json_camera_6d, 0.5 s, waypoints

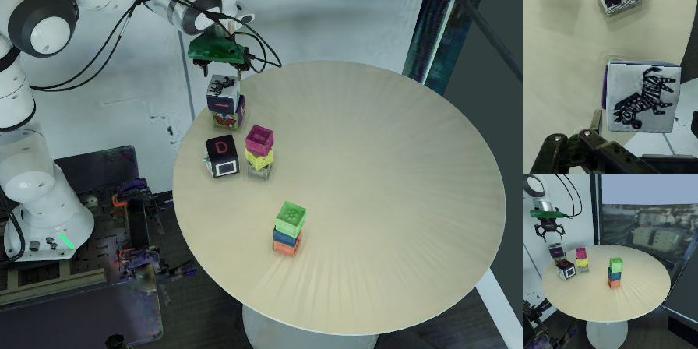R -106 -267 1457, -1 58 82, -99 -14 8, 88. Camera 1216, 0 -58 -81
{"arm": {"position": [-0.106, -0.267, 1.457], "rotation": [-0.159, 0.805, -0.571, -0.987, -0.135, 0.084], "gripper": 0.088}}

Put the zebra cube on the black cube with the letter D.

{"arm": {"position": [-0.105, -0.239, 1.495], "rotation": [-0.168, 0.802, -0.573, -0.986, -0.140, 0.092], "gripper": 0.088}}
